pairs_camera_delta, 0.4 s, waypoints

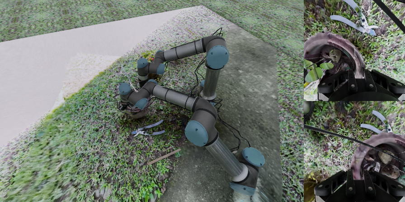R -62 -70 1299, 1 63 77, -66 59 -47, 28. L -192 47 1209, -9 40 91, -68 64 -35, 29. Camera 1130, 0 -63 -78

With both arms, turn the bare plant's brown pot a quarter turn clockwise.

R: position x=+7 y=+7 z=-6 rotation rx=+0.2 ry=+2.9 rz=+4.4 grip=-28 | L: position x=-6 y=-5 z=-2 rotation rx=+0.4 ry=+2.7 rz=+4.4 grip=-29
